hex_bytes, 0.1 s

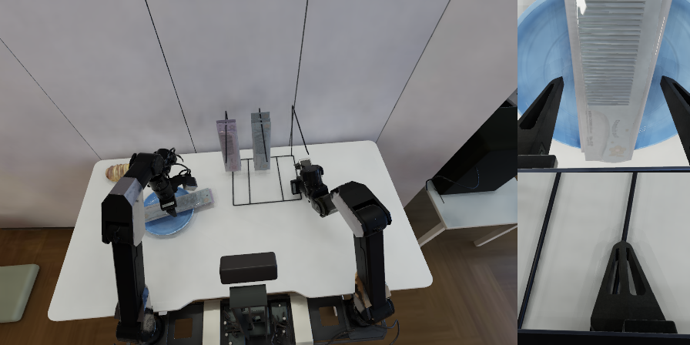R 140 888 571, -21 59 78, 97 2 25, 0. L -320 855 445, 0 100 1, 35 1 -94, 83. Camera 903, -1 83 56, 100 2 0

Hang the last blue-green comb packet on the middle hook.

800800800800800800FFF80780380480480981765C
